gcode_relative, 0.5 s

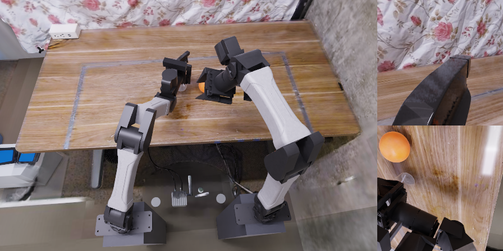R 381 -44 252, 33 31 -89, -94 13 -30, 56. L 630 -1 81, 94 -35 -6, -35 -94 -1, 59. Camera -82 22 873, 47 -3 -88, -7 -100 0

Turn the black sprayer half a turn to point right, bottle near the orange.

T1 G91 G1 X0.3 Y-0.4 Z0.4 A-0.2 B-0.2 C0.0 S55.8
T2 G91 G1 X1.7 Y0.6 Z-6.3 A0.2 B-0.2 C0.2 S58.6
